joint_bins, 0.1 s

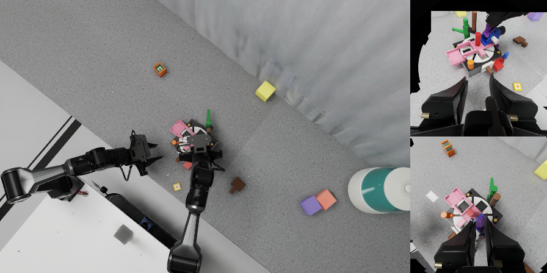R joints 27 107 -104 11 58 -15, 425 -43 143, 44 39 -81, 67 -74 1, 14. L joints -32 76 -54 -8 24 5, 309 70 119, 62 -44 -65, -58 -81 0, 39. Camera 274 -165 1503, 13 9 -99, 61 -79 1

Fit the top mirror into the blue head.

128 128 129 128 128 128 0 128 128 128 128 128 128 101
